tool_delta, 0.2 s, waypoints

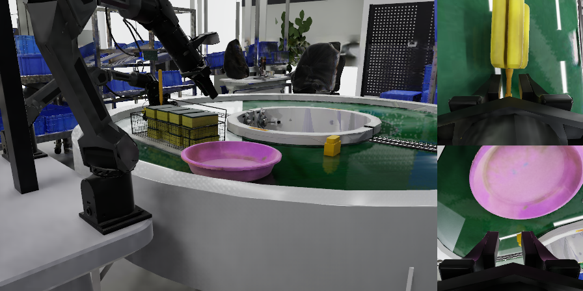R -23 103 918, 52 82 25, -39 -4 92, 27. L -267 301 1678, 2 74 67, 59 -55 59, 23. Camera 327, 0 25 97, 100 0 0

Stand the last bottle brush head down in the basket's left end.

R500500500500500500499 L500500500500500500477
